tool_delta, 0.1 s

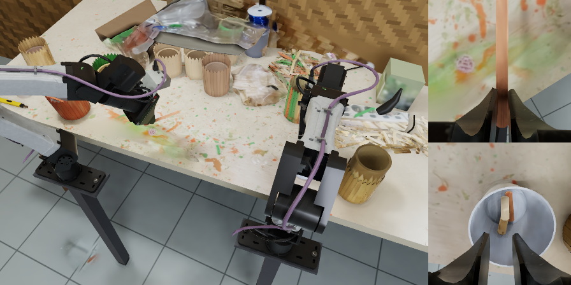R 255 712 574, 12 86 50, 99 -6 -15, 19. L -182 717 654, 54 73 41, 56 6 -83, 9. Camera 852, 0 79 62, 100 0 0

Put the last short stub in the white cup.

R514476486502506498499 L497473462500489504491
